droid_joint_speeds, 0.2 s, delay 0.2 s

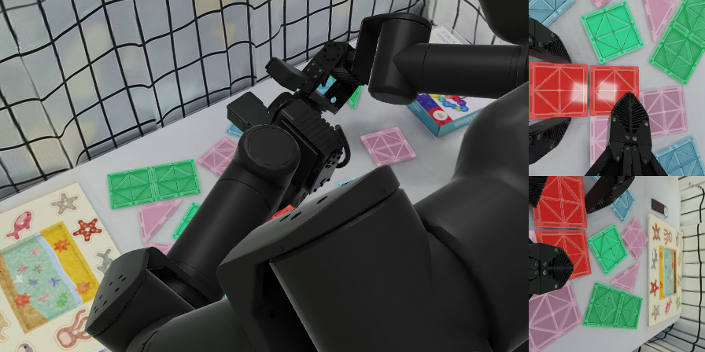R joints -42 -20 54 -54 -10 0 57, 497 15 23, 0 77 -63, 100 0 1, 0. L joints -38 22 -66 -94 114 20 85, 400 20 18, 24 4 -97, 17 -99 1, 74. Camera -108 381 872, 53 -36 -77, -56 -83 0

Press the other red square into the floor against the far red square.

[0.00, 0.00, 0.00, 0.00, 0.00, 0.00, 0.00, 1.00, -0.12, 0.04, -0.24, -0.04, -0.02, -0.22, -0.06, 0.41]
